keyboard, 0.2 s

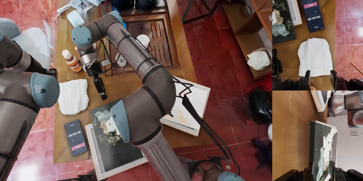R -155 775 212, 33 40 -85, 10 -92 -39, 35. L -350 618 229, 0 100 0, -99 0 -13, 43. Camera 851, 0 95 30, 100 0 0

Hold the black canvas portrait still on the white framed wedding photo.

-
